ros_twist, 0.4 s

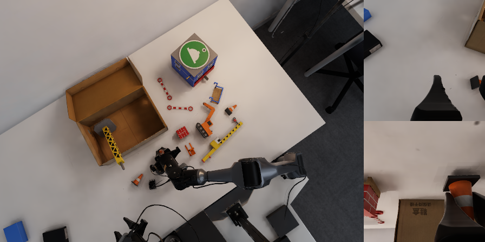R 349 124 33, 60 4 -80, -5 100 1, 22. L 190 373 206, 72 32 -62, 39 -92 -2, 48. Camera 270 65 1088, 13 -9 -99, -56 -83 0

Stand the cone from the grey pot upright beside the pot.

right_twist: {linear: {x: -0.001, y: 0.000, z: -0.002}, angular: {x: 0.00, y: 0.00, z: 0.00}}
right_gripper: {position: 0.000}
left_twist: {linear: {x: 0.000, y: 0.000, z: 0.000}, angular: {x: 0.00, y: 0.00, z: 0.00}}
left_gripper: {position: 0.048}
